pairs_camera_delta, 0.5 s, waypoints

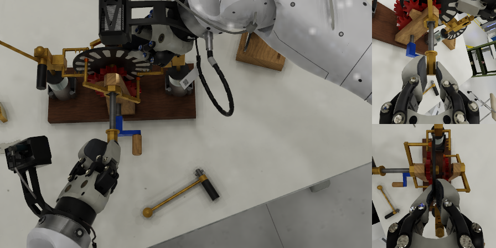R -78 -111 810, -66 27 70, -5 -95 31, 4. L -117 37 806, 31 -73 61, 71 -25 -66, 16. Camera 925, 0 -31 -95

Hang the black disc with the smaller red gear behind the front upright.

R: position x=-2 y=-1 z=+1 rotation rx=+0.4 ry=-0.2 rz=+0.7 grip=-4 | L: position x=+0 y=-10 z=+3 rotation rx=+0.1 ry=+0.0 rz=+0.0 grip=-16
